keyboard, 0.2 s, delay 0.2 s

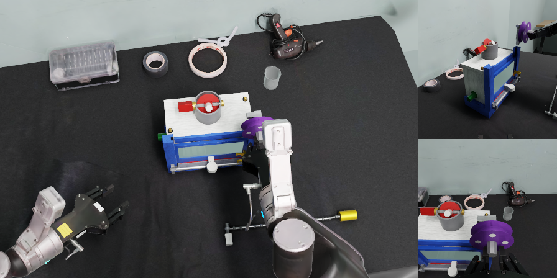R 96 884 400, -9 42 90, 99 0 10, 14. L -192 995 326, 68 31 66, 70 0 -72, 35. Camera 1110, 0 91 41, 100 0 0

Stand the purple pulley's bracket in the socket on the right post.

R> f1 x14
